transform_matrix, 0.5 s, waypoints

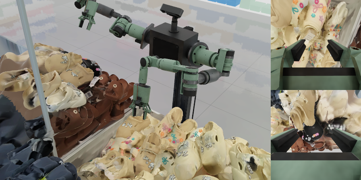R 284 -520 1427, 55 4 -84, -3 -100 -6, 75. L 459 148 1122, 23 10 -97, 25 -97 -4, 56. Camera 1489 1050 2248, -61 -55 -56, -67 74 0
right matrix: 0.837 -0.029 0.547 0.284 -0.059 -0.998 0.037 -0.520 0.544 -0.063 -0.837 1.427; gripper: 0.075
left matrix: 0.939 0.255 0.230 0.459 0.238 -0.966 0.099 0.148 0.247 -0.039 -0.968 1.122; gripper: 0.056

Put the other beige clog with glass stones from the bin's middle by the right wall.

right matrix: 0.837 -0.029 0.546 0.284 -0.060 -0.997 0.038 -0.520 0.544 -0.065 -0.837 1.427
left matrix: 0.854 0.449 0.263 0.562 0.471 -0.882 -0.024 0.321 0.222 0.144 -0.964 1.182
